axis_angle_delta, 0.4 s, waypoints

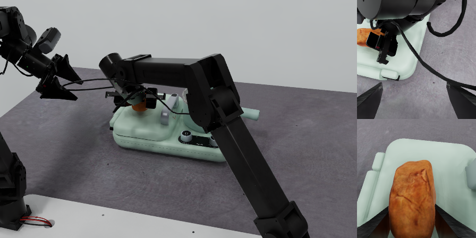R 398 123 122, 71 8 -70, 10 -100 -1, 45. L 257 247 227, 26 -69 -67, -96 -27 -10, 74. Camera -416 -185 615, 82 19 -54, 22 -97 0

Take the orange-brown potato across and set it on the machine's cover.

right position: 0.4 -0.5 -0.9; rotation: -0.30 -0.27 -0.92 2.7; gripper: 6.4
left position: 0.0 0.0 0.1; rotation: -0.80 0.47 0.37 0.3; gripper: 7.4
